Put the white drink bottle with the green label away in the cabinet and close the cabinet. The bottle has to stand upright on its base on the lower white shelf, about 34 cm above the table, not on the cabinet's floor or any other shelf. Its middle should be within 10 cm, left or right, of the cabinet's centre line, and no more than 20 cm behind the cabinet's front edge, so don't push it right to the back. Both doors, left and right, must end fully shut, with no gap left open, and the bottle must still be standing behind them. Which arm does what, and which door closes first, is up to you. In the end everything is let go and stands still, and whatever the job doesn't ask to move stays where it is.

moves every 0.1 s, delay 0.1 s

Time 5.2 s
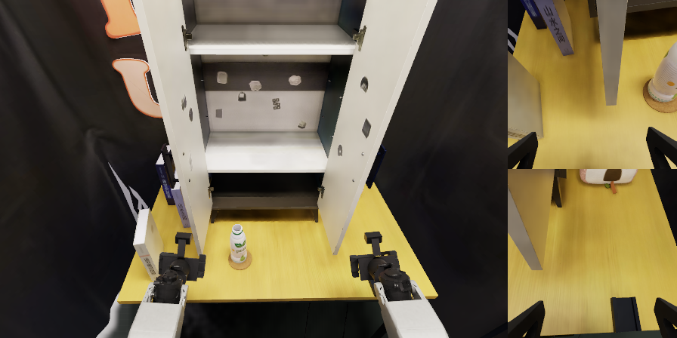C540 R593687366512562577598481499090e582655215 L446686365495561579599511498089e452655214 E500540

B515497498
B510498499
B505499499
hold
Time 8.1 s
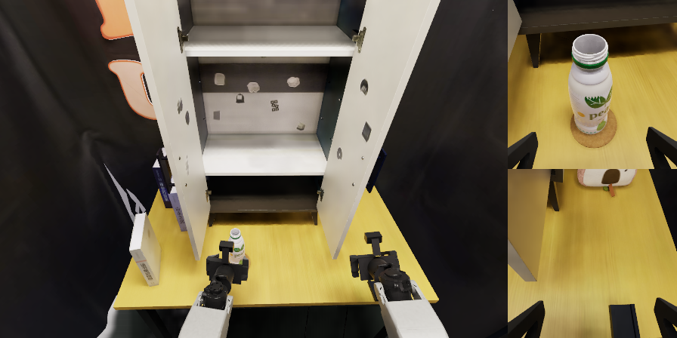C540 R595690363513562577598481499090e582658212 L483702370512549587599499487089e463658217 E500540

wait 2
L500504511
L501508521
L503511530
L505511535501499499500
L505507526
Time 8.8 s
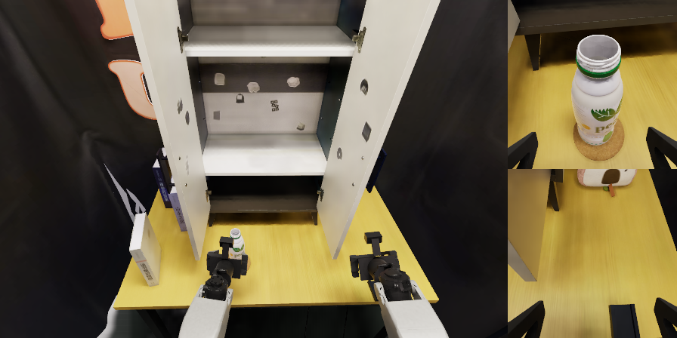C540 R595690363513562577598481499090e582658212 L481705376511549587599500488089e464658223 E500540

L506507522e500495525
L505507521e497495525
L501513519
L499505514
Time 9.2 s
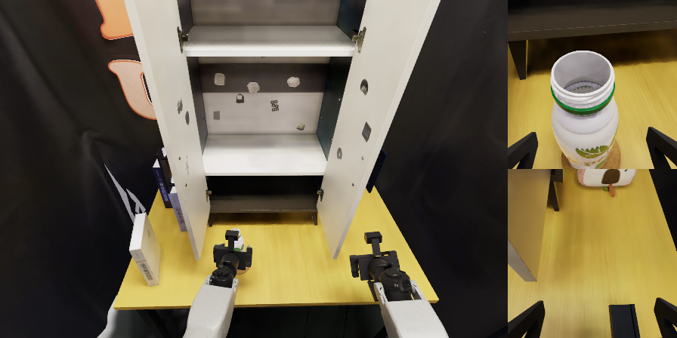C540 R595690363513562577598481499090e582658212 L486710386512548587599499487089e465656234 E500540

L500502512
L501503511
L501505510
L503504508
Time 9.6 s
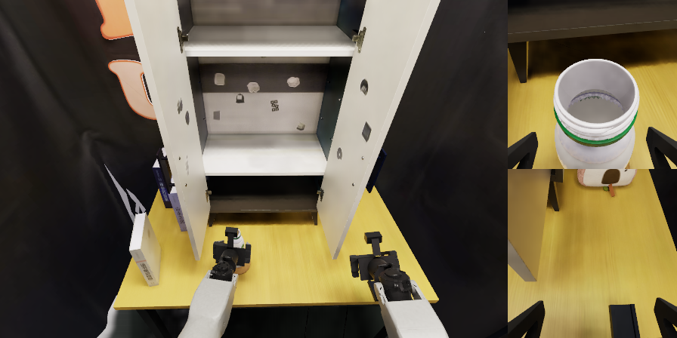C540 R595690363513562577598481499090e582658212 L484712390511548587599500487089e465655240 E500540

L504503507
L503503507e496497510
L503503507e495497510
L501502508
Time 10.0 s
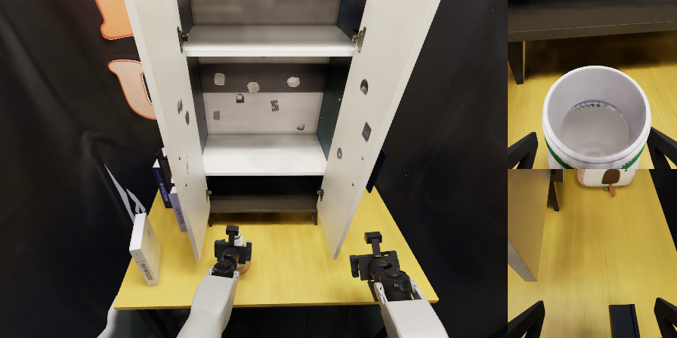C540 R595690363513562577598481499090e582658212 L485714393511548587599499488089e466653243 E500540

L498501505
L498500503
hold
hold
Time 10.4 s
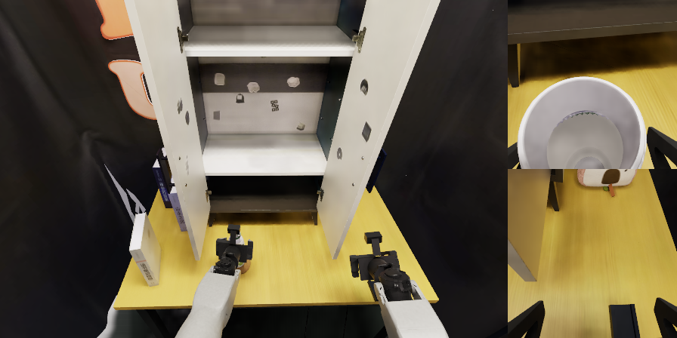C540 R595690363513562577598481499090e582658212 L486714395512548587599499487089e465653246 E500540

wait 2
L500499500500500500492
L499500500500500500492
L499500500500500500485
L499500500500500500485
L500500500500500500485
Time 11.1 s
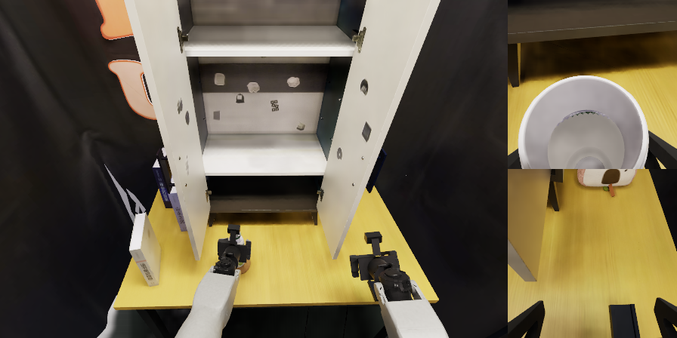C540 R595690363513562577598481499090e582658212 L486714395512548587599499487072e465653246 E500540

L500500500500500500485
L500500499500500500485
L500500499500500500485
L500502499500500500492
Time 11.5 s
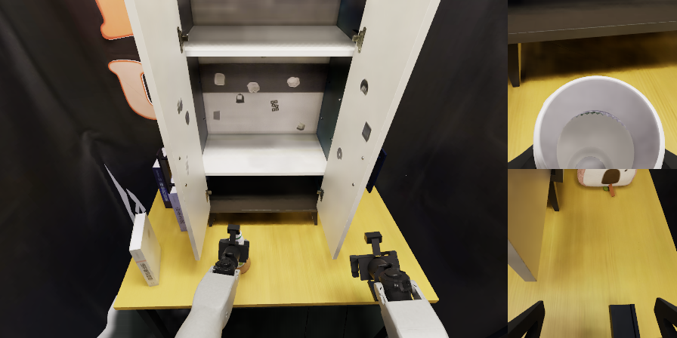C540 R595690363513562577598481499090e582658212 L486714395512548587599499487064e465653246 E500540

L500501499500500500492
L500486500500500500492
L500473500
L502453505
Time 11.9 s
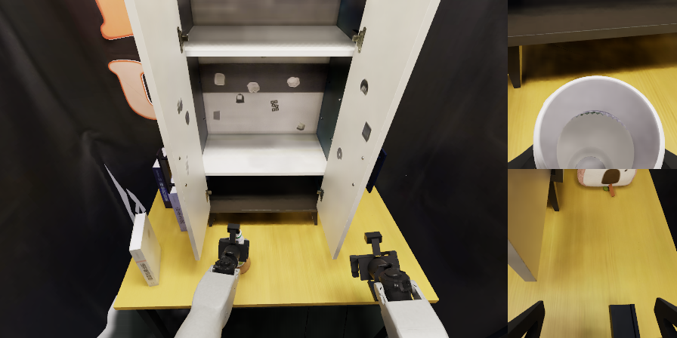C540 R595690363513562577598481499090e582658212 L486711395512548587599499487064e465653245 E500540

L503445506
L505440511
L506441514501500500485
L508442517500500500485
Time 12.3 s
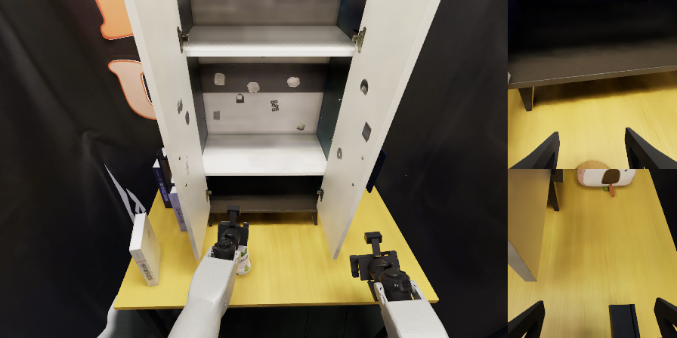C540 R595690363513562577598481499090e582658212 L487690398512548587599499487051e464653244 E500540

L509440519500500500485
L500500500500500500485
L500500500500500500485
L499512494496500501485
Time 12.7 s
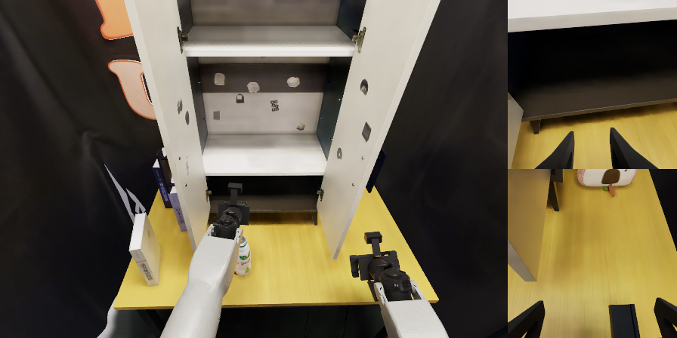C540 R595690363513562577598481499090e582658212 L488672404511545588599500487029e464651249 E500540

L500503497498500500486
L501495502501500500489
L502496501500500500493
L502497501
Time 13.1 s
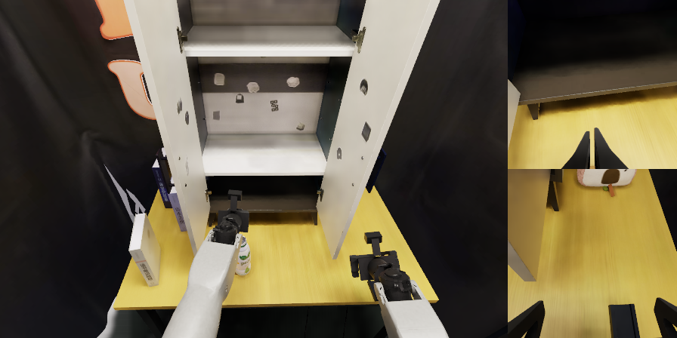C540 R595690363513562577598481499090e582658212 L488679401511551586599500488004e464652247 E500540

L502497501
hold
hold
hold
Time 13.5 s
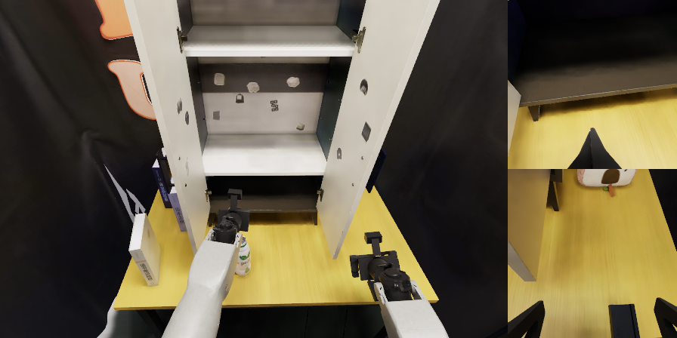C540 R595690363513562577598481499090e582658212 L488678401511550586599500488000e464652247 E500540

hold
L501504490501500500540
L501509480501501500540
L502516469500501500540
L500526461498501500540
L501525465498501500540
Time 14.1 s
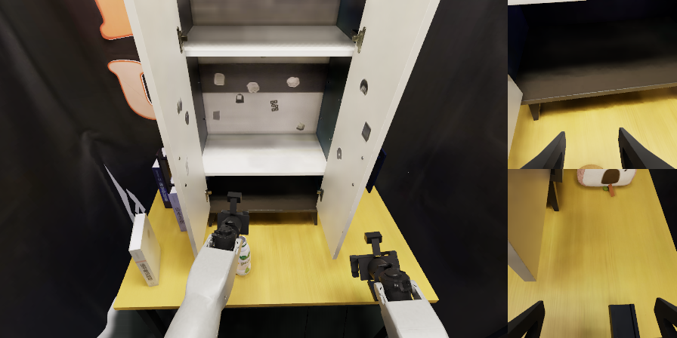C540 R595690363513562577598481499090e582658212 L488678395511548587599500487051e463654241 E500540

L501522467499501500532
L501519466500501500516
L500518468501501500506
L499521468
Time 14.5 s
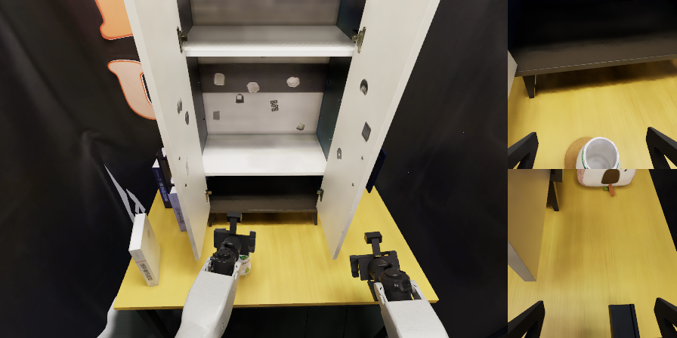C540 R595690363513562577598481499090e582658212 L489685383513548587599499486089e461657229 E500540

L499525467
L498525468499501500500
L499517479
L498512484
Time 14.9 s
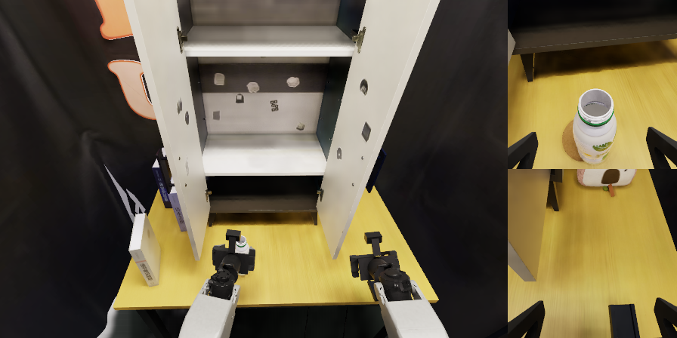C540 R595690363513562577598481499090e582658212 L488693372513548587599499486089e460658219 E500540

L499511486
L499510486501501500500
L499511487
L499513487
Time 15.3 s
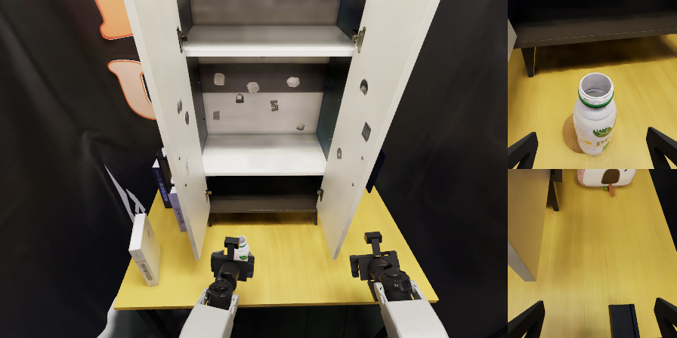C540 R595690363513562577598481499090e582658212 L487695368513547587599499486089e459658215 E500540

L499510490
L500508491
L500508491
L500508491500501500500
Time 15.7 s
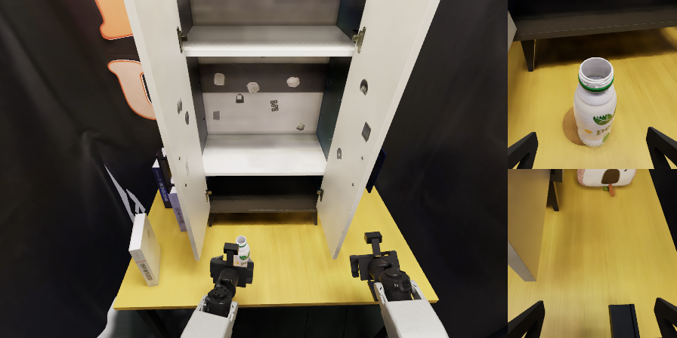C540 R595690363513562577598481499090e582658212 L487697365513547587599499486089e458659212 E500540

L500508492
L499506494
L500504496
L501503497
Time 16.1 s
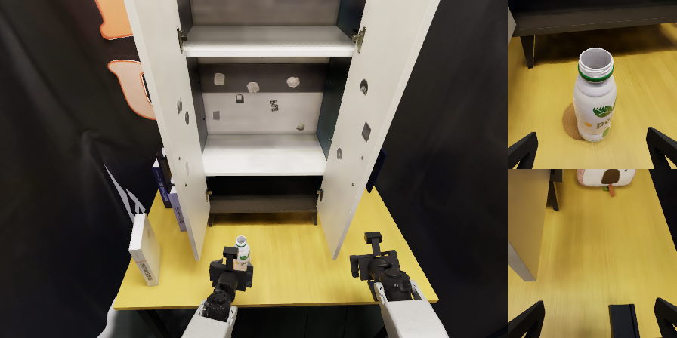C540 R595690363513562577598481499090e582658212 L487699363513547587599499485089e457659210 E500540

L501503498
L501503498
L500502498
L500502498
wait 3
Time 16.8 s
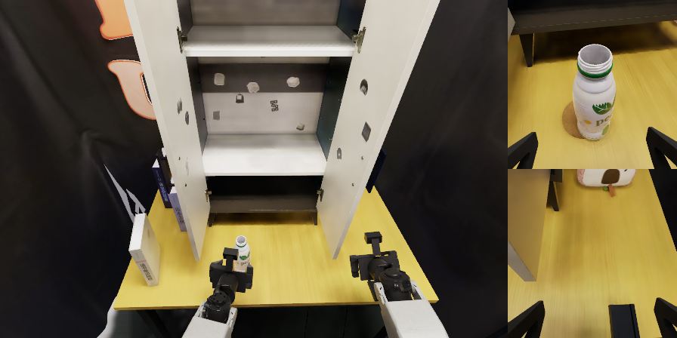C540 R595690363513562577598481499090e582658212 L487700363514547587599499485089e457658211 E500540

hold
L503506510
L505513519499501500500
L506519527
L507513535
L507505527
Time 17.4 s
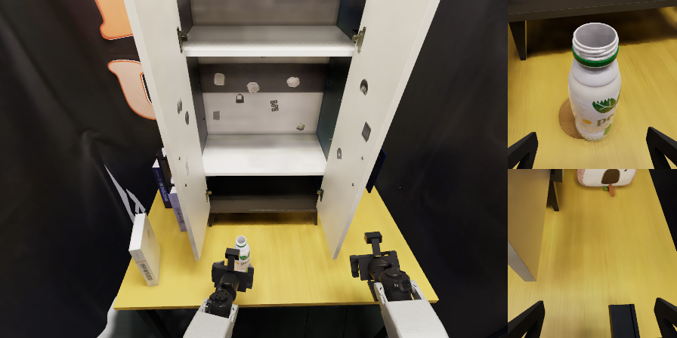C540 R595690363513562577598481499090e582658212 L487708368514549586599500484089e458658217 E500540

L507504523
L505506522
L504512519
L504505513
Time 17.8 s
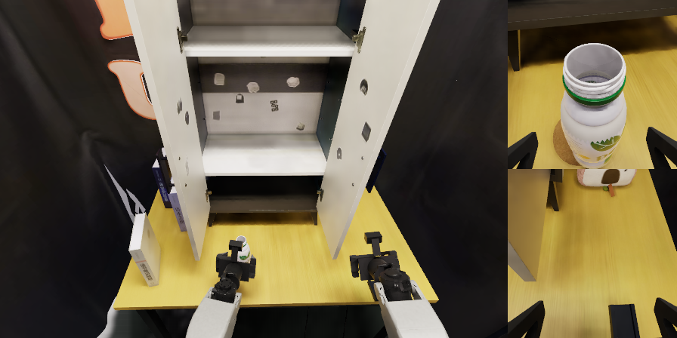C540 R595690363513562577598481499090e582658212 L489710376514547587599499484089e461658225 E500540

L504501513
L504501513
L503502513
L503502510
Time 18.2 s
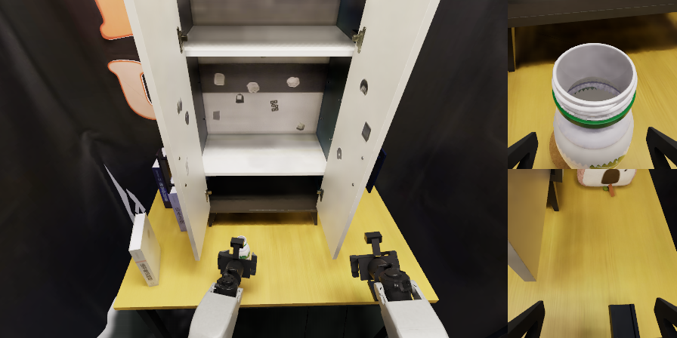C540 R595690363513562577598481499090e582658212 L490713381514548586599500484089e463657231 E500540

L503501509
L503501509
L503501509
L503500509
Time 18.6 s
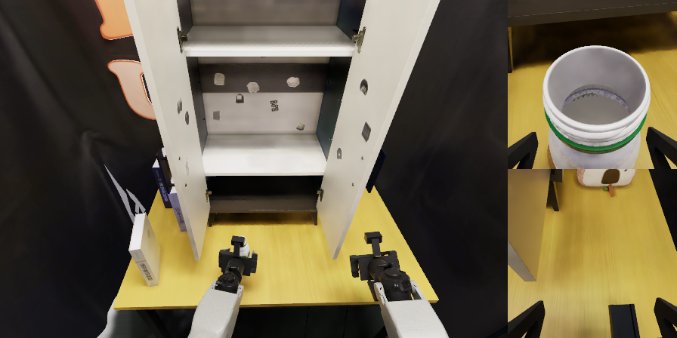C540 R595690363513562577598481499090e582658212 L490715383514548586599500484089e464656234 E500540

L503499506
L503498504e497499505
L502498502e496499503
L500498502
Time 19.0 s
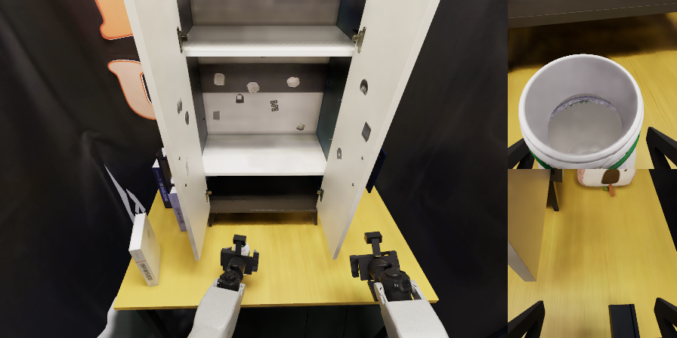C540 R595690363513562577598481499090e582658212 L493715385516548586598499482089e464656236 E500540

L496498503
L496498503
L499498502
hold
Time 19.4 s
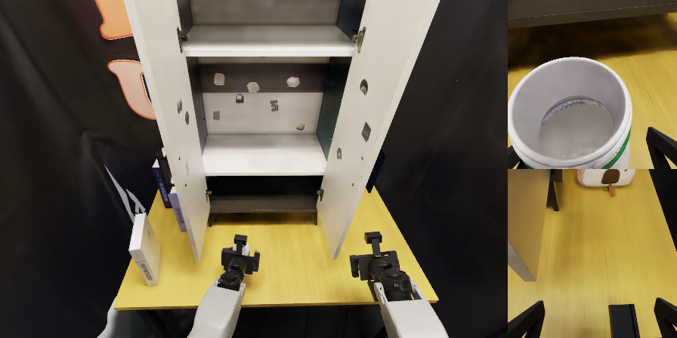C540 R595690363513562577598481499090e582658212 L493715385516548586598499482089e463655237 E500540

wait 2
L500500500499500500492
L500500500499500500492
L500499501500500500485
L500500500500500500485
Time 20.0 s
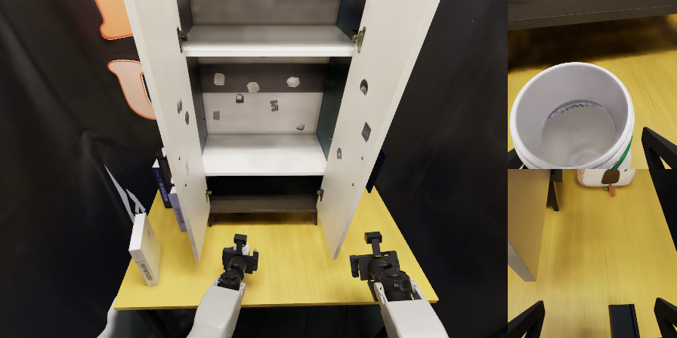C540 R595690363513562577598481499090e582658212 L493715385516548586598499482079e463655237 E500540

L500501500500500500485
L500501499500500500485
L501500500500500500485
L501500500500500500485
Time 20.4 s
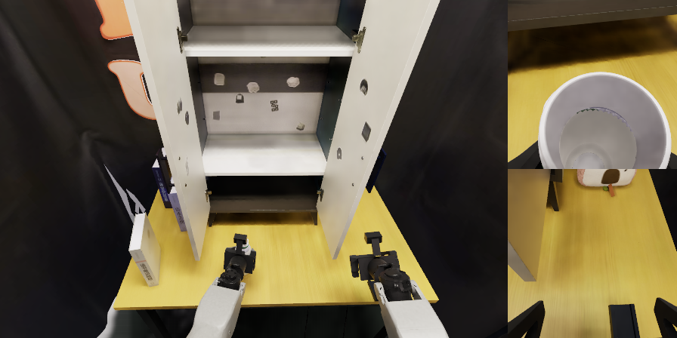C540 R595690363513562577598481499090e582658212 L493715385516548586598499483064e463655237 E500540

L501501499500500500492
L500500500500500500492
L500488500500500500492
L500474500
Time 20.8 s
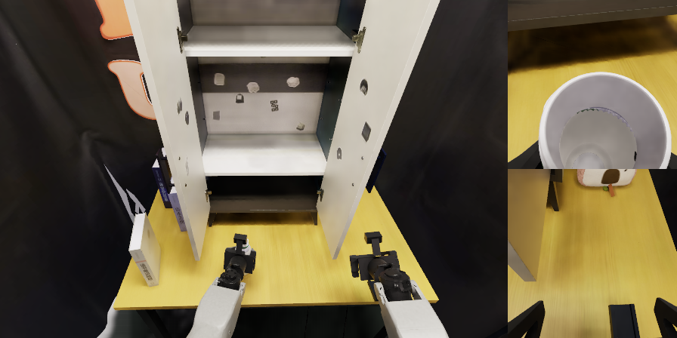C540 R595690363513562577598481499090e582658212 L493714385516548586598499483063e463655237 E500540

L501457504500499500490
L501448508
L502445513
L503445517
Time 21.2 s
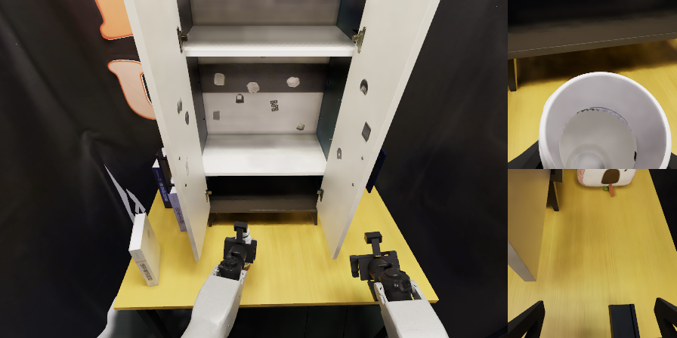C540 R595690363513562577598481499090e582658212 L493698387515549586599499483063e463656236 E500540

L502445522501499500490
L503442526
L505441527502498499490
L508442527
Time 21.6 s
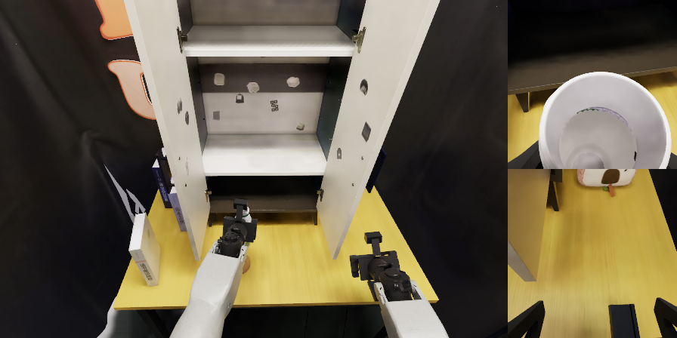C540 R595690363513562577598481499090e582658212 L493679395513550586599500485063e463654242 E500540

L509444527
L507444527
L504443528501499500490
L505442528e502483536
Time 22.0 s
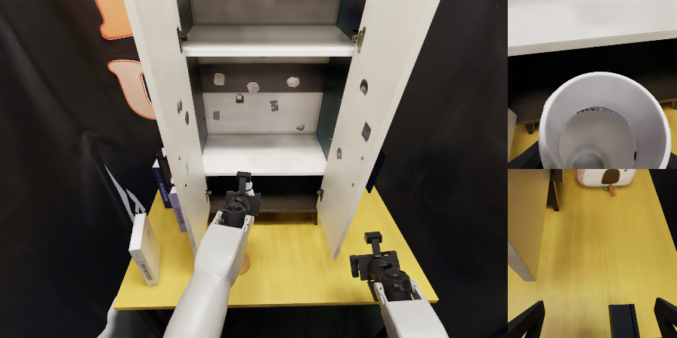C540 R595690363513562577598481499090e582658212 L495659405512550586599500486063e466650253 E500540

L507443529502499499490e501480538
L506444531
L505447534501499500490
L507451535
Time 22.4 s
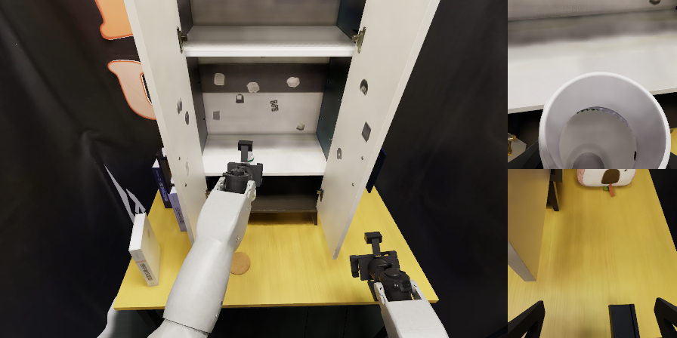C540 R595690363513562577598481499090e582658213 L497638416511549587599500487063e468642267 E500540

L509462536e502470539
L507473537e498470536
L501483536501499501490
L500492537
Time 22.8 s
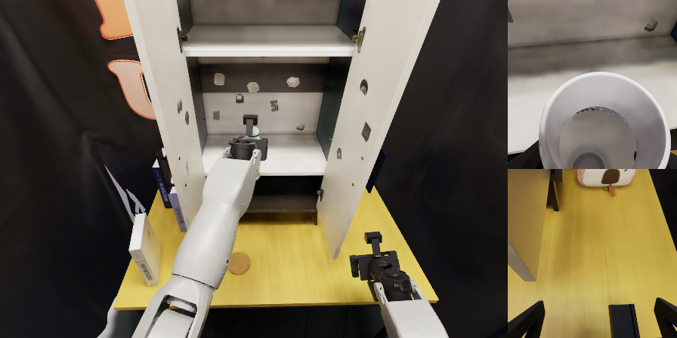C540 R595690363513562577598481499090e582658213 L500625430512549586599499487063e470631282 E500540

L503498538
L505502536e500467529
L504496523e496477520
L501497520
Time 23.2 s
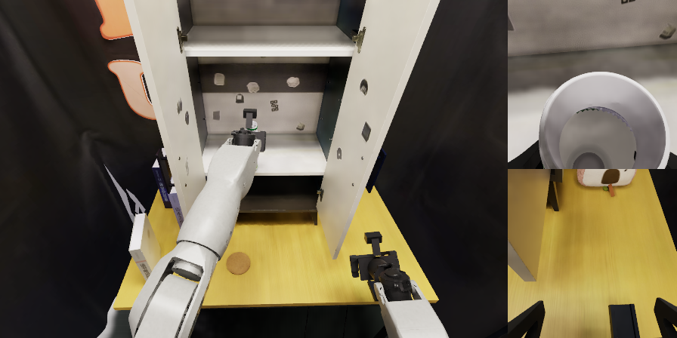C540 R595690363513562577598481499090e582658213 L501628443510550586599500489063e471620292 E500540

L498500521
L499507520
L502503516
L506500512
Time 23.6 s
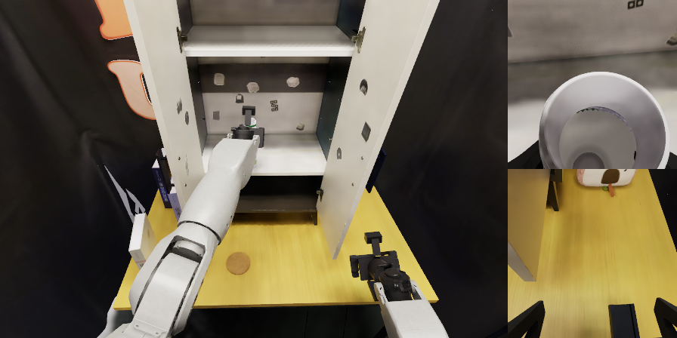C540 R595690363513562577598481499090e582658213 L499630451508550586600500490063e471613298 E500540

L506496507
L504499504
L502504503e496496503
L503506502e495496503
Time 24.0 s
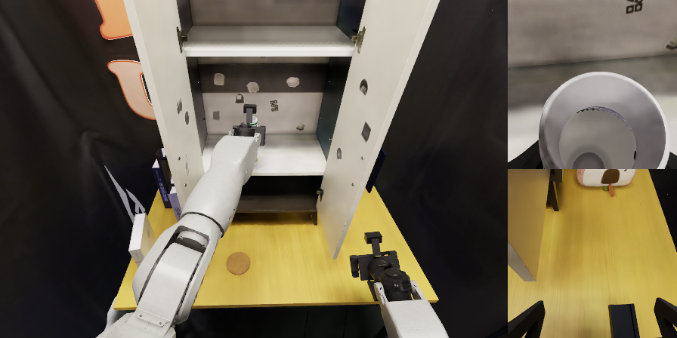C540 R595690363513562577598481499090e582658213 L500629453509549587599500490063e473610300 E500540

L499506503
L496505504
L496504503
L498504501
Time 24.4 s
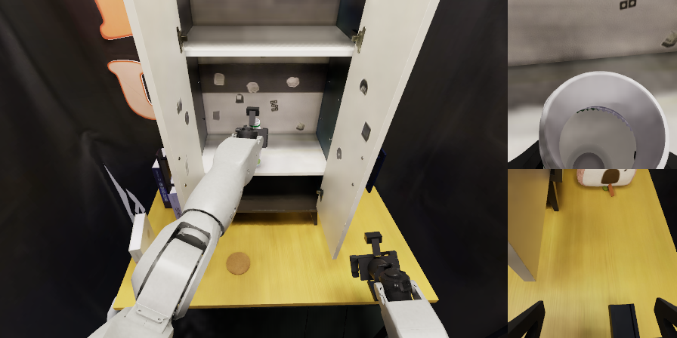C540 R595690363513562577598481499090e582658213 L502631454510548587599499489063e472608301 E500540

L499503500
L499503500
L499503500
L499503499
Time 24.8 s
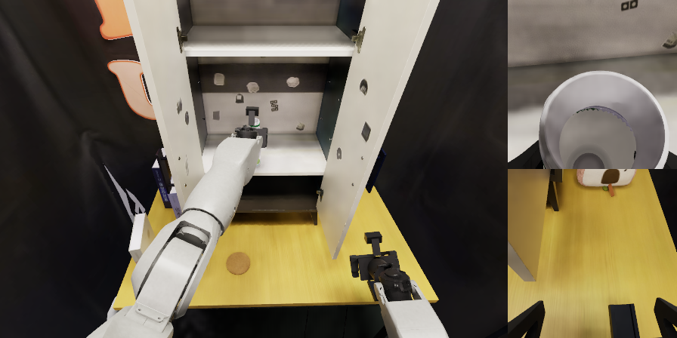C540 R595690363513562577598481499090e582658213 L502631454510548587599499489063e472608301 E500540

hold
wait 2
R500500500500500500460 L500499500500500500528
R500500500500500500460 L500500500500500500528
R500500500500500500460 L500500500500500500519
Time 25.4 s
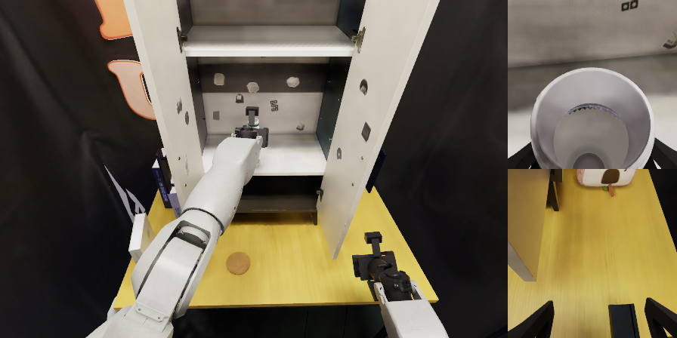C540 R595690363513562577598481499064e582658213 L502631454510548587599499489078e472608301 E500540

R500500500500500500460
R500500500500500500463
R500501500500500500480
hold
